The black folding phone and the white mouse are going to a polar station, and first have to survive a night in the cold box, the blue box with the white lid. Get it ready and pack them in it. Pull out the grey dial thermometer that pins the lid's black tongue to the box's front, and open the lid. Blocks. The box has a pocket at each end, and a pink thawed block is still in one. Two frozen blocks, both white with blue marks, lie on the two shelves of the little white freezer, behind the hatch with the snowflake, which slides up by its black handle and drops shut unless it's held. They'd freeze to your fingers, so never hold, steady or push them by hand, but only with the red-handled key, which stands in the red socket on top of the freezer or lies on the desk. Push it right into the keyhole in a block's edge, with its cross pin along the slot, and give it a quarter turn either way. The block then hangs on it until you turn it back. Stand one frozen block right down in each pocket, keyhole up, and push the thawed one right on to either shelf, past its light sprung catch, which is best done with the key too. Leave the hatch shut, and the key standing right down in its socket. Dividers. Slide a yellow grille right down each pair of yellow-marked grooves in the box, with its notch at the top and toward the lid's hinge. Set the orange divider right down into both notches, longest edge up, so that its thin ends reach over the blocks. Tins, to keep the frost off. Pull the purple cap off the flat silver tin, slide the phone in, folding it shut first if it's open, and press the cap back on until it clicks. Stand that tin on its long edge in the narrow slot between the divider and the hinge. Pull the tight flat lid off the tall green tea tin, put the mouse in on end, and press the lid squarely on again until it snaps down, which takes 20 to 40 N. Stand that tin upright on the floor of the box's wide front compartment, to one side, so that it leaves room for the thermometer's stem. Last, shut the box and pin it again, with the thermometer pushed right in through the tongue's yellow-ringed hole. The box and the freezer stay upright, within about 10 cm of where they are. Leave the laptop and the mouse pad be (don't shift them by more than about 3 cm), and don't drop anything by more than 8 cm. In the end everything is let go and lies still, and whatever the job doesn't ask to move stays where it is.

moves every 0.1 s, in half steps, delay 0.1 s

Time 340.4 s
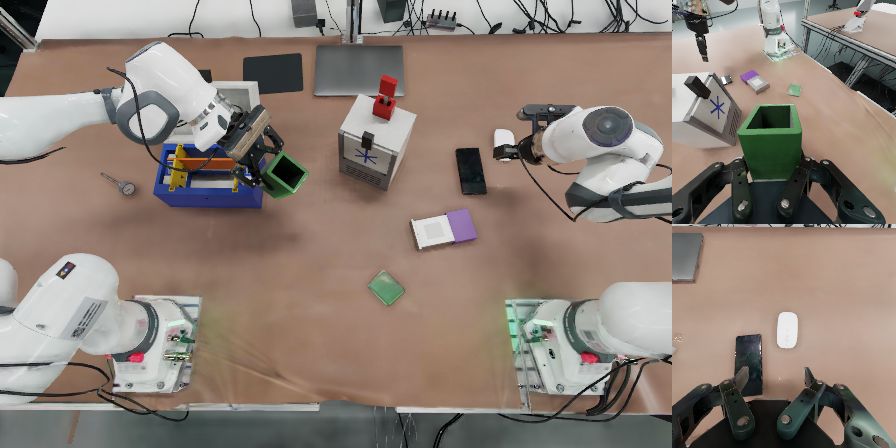C572 R618708363507593535600496492085e635565268 L461684336555578470452500412065e317622304

R520544559496508508500
R507552548498504507500
R499558544498504507500
R496558541496502508500
R491552538496502508500
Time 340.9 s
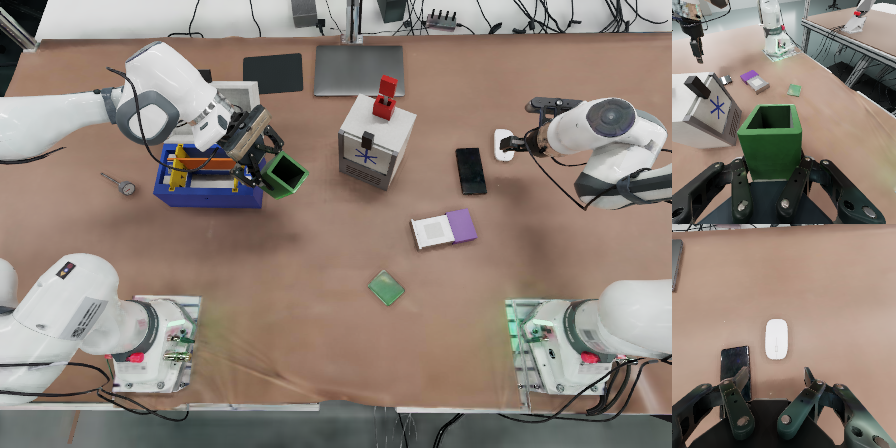C572 R624712369508593535599497486085e639568276 L461684336555578470452500412065e317622304

R488546535498500507500
R487542531498500507500
R487540531498500507500
R488538529
R488536529
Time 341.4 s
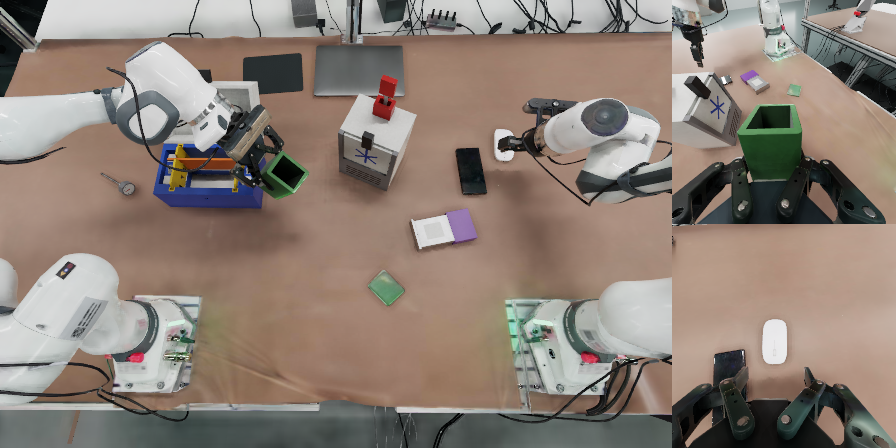C572 R625717372507594534599498485085e641570283 L461684336555578470452500412065e317622304

R487532525
R486528523
R485524519
R485522519
R484522517
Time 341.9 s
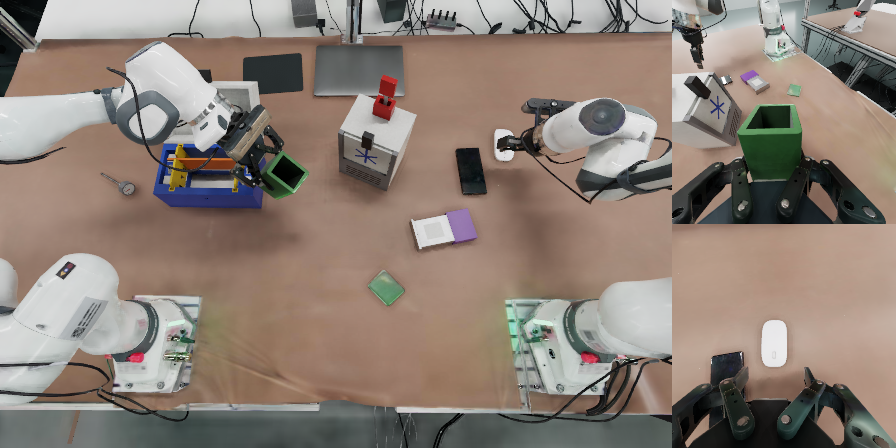C572 R625719373507594534599498485085e641572286 L461684336555578470452500412065e317622304

R488522514
R491518511
R495512506
R499504503
hold
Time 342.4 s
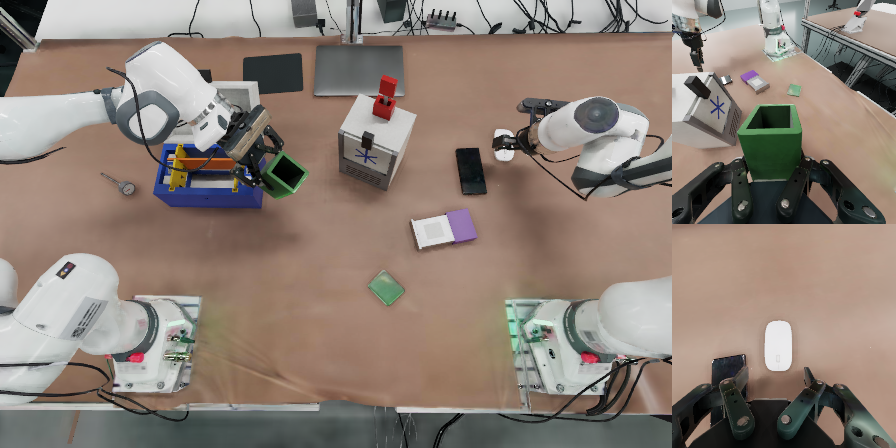C572 R623722375505594533599500486085e642574290 L461684337555578470452500412065e317622304

R501492497
R501492497
R503492497
R503492497
R503492497
R503492497
R503492497
R503492497
R503514503
R504532507
R504540511
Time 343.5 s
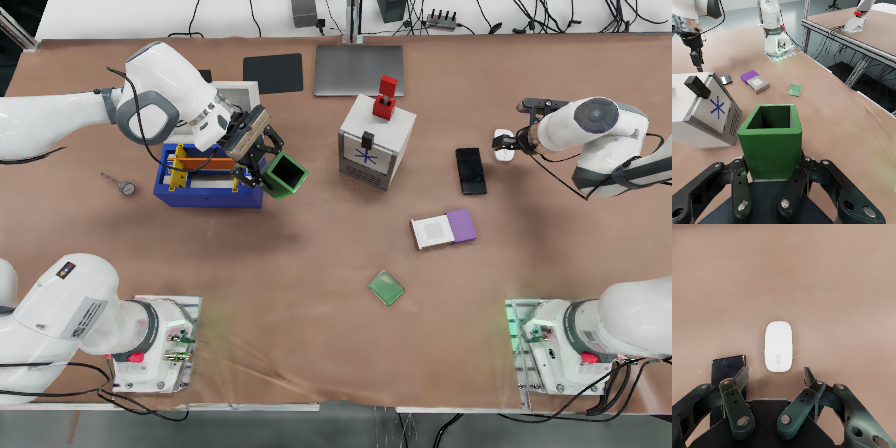C572 R623722375505594534599500486085e642574291 L461684337555578470452500412065e317622304

R498550520
R494556523498498501500
R493560523
R492558521
R492554521
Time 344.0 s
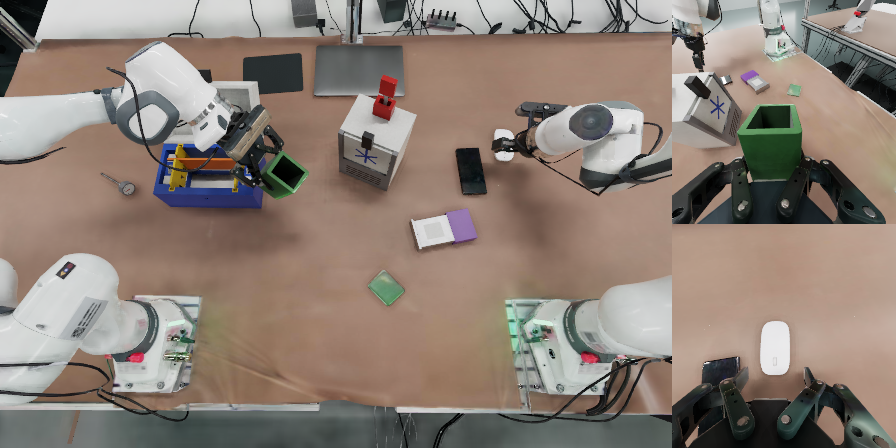C572 R624726376506593535599499486085e642576294 L461684337555578470452500412065e317622304

R493546517
R493542517
R494542514
R494542514
R495538512
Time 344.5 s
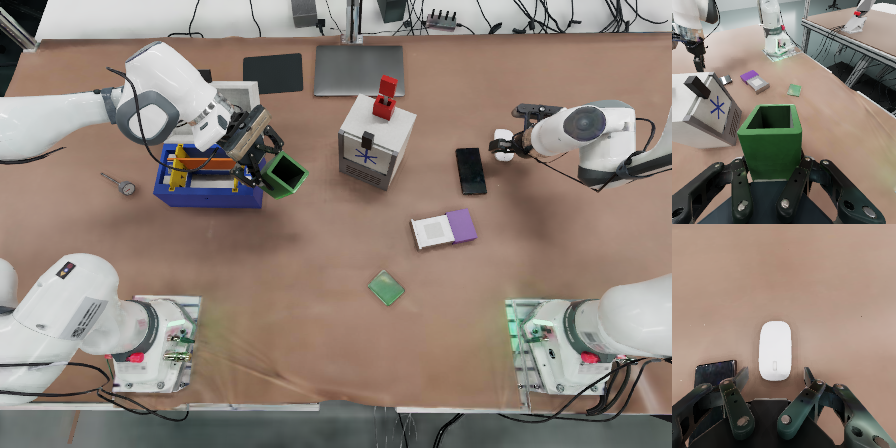C572 R624729378506594535599499487085e642579299 L461684336555578470452500412065e317622304

R495534510
R495530510
R494528508
R494526508
R494526506
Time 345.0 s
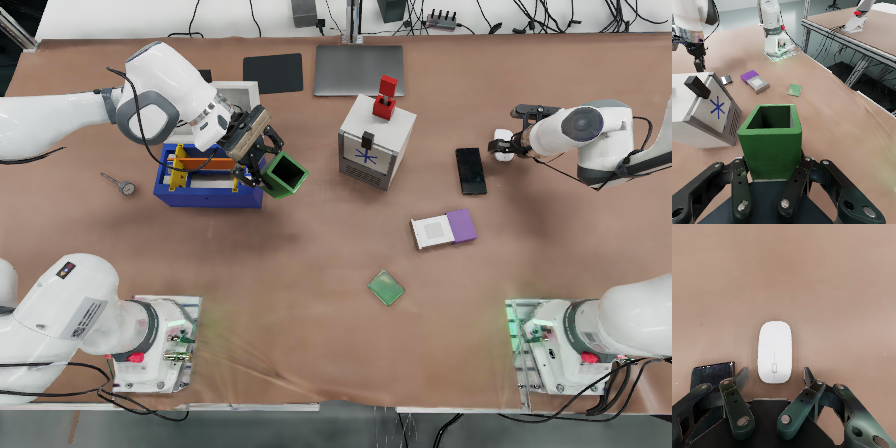C572 R624731379506594535599499487085e642580300 L461684337555578470452500412065e317622304

R495520506
R497512503
hold
R500494500
R499492498
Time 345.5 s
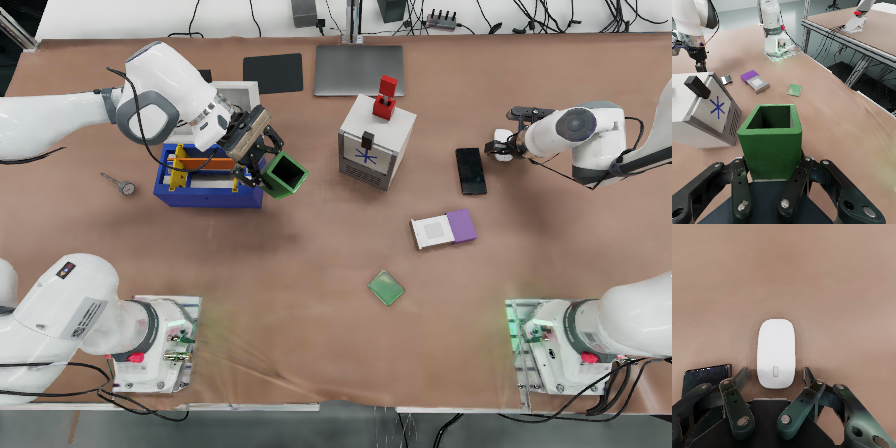C572 R624735380505594533599499487085e642583304 L461684337555578470452500412065e317622304

R501492497
R501492497
R501492497
R501492497
R501492497
R501492497
R501492497
R501492497500500500460
R503494495500500500460
R503496495500500500460
R502500493498500501460
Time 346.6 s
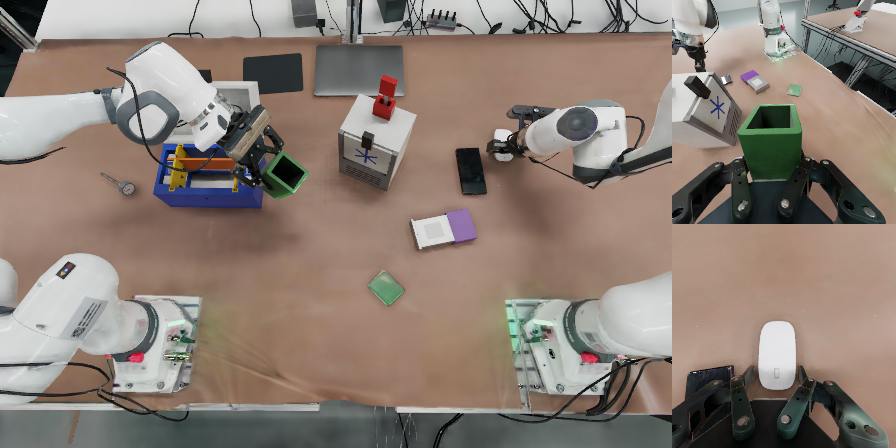C572 R623734380505594534599500487063e642583303 L461684337555578470452500412065e317622304

R502500493498500501460
R501500496500500500460
R501500497500500500460
hold
hold
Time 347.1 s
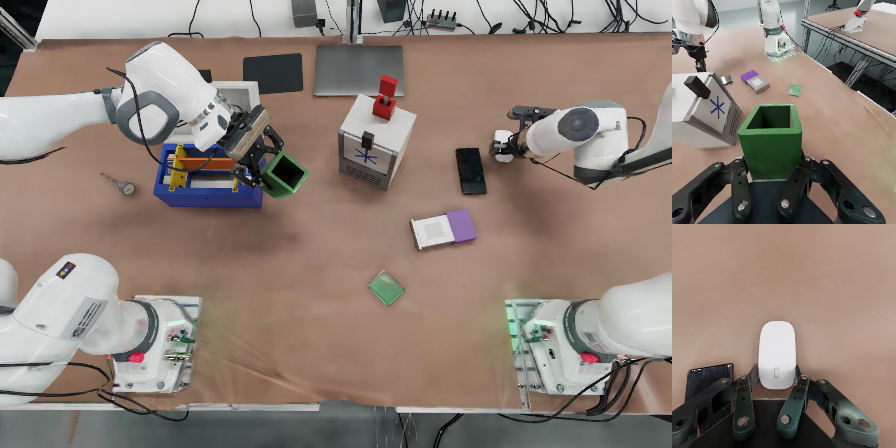C572 R624734379505594534599500487056e642582302 L461684337555578470452500412065e317622304

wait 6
R500470500 L518518511512498492490
R500440500 L536534522524496484490
R500436500 L539534519524496482490
R481430485499502498490 L539538511523498480490
R460432471497506497490 L536538514523500480490
R439436460496508495490 L537538518527500479490
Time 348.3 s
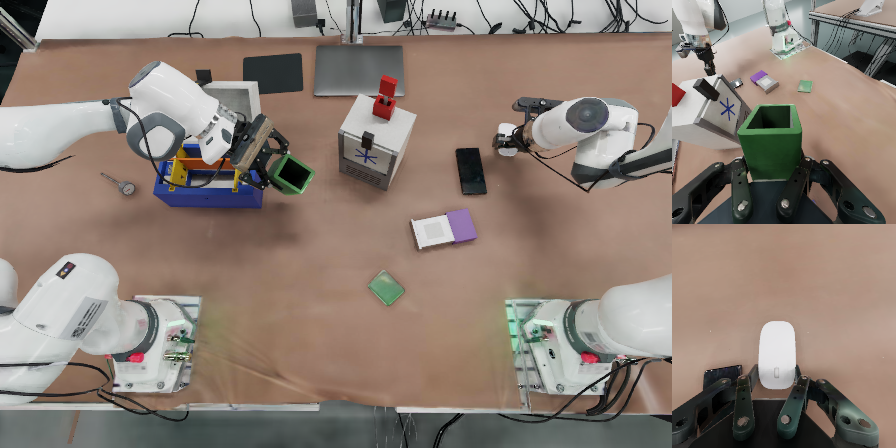C572 R622725380504594534599501486056e641577296 L465689340563576483455517412065e317624304

R456454466496504495490 L528528515519500486490
R453460462496506495490 L521530512519502486490
R449464463494508495490 L516530518523502487490
R434464462494510494490 L512536524528502483490
R442470470496506493490 L509532516521502487490
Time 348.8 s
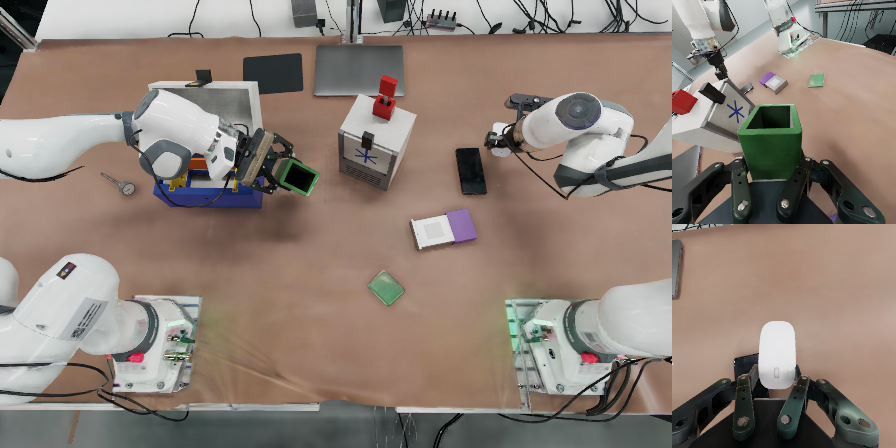C572 R612717374507594533598500481056e637571286 L469695343571570494458535416065e317627305

R437464467496508495490 L501530516522504489490
R435462466497510497490 L496526520526504490490
R428458464495512497490 L491526526532504488490
R441464470495508497490 L492524521524504490490
R438462469496508499490 L489516520522506491490
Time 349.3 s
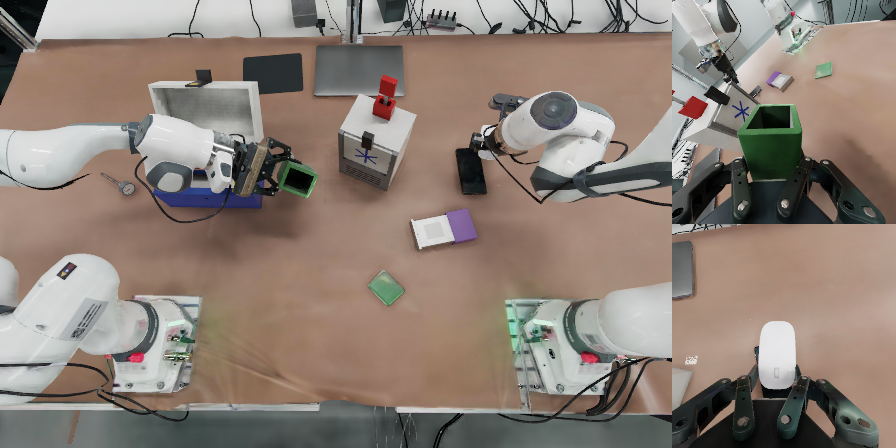C572 R600711369510594531597498475056e633568278 L469699345578563504462552423065e316629305

R434460468496508501490 L488504523524510490490
R424458465496510501490 L487496527530512489490
R439466471496506499490 L485498528524510490490
R433462473496508501490 L488490523519514488490
R427458474497510505490 L493480517519520486490
